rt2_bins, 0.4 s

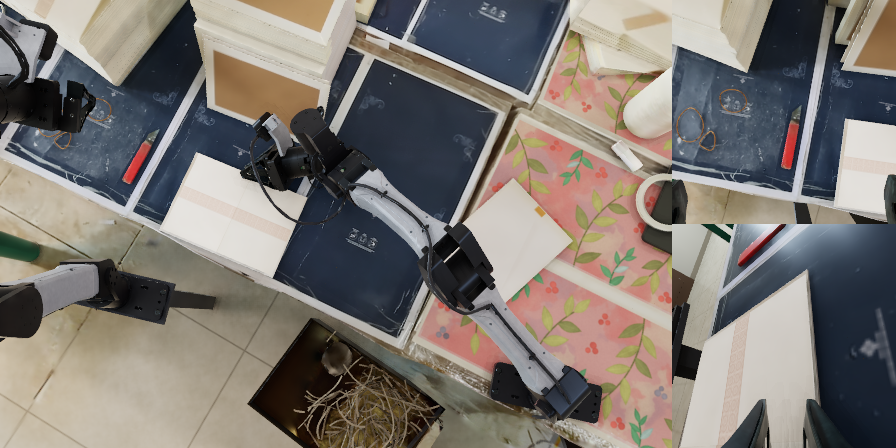R 284 220 30, -25 88 -40, 71 -12 -69, 19. L 269 462 312, 46 0 -89, -1 -100 0, 98. Camera 50 -6 1062, 16 4 -99, 22 -97 0

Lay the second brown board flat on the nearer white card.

0 135 107 141 128 128 128 205 128 128 128 128 128 128 0
